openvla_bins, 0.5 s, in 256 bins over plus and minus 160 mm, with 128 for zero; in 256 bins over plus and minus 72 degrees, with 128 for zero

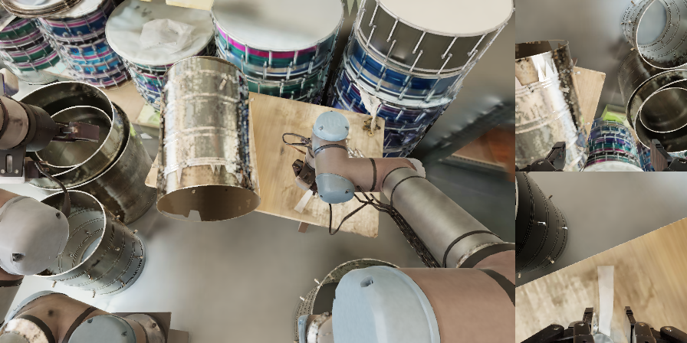R 160 48 955, -1 48 88, -80 -53 28, 34. L -371 -72 630, 0 -1 100, -100 0 0, 87. Camera 954, 1 -48 -88

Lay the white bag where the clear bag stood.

128 149 167 128 128 128 99 128 128 128 128 128 128 255
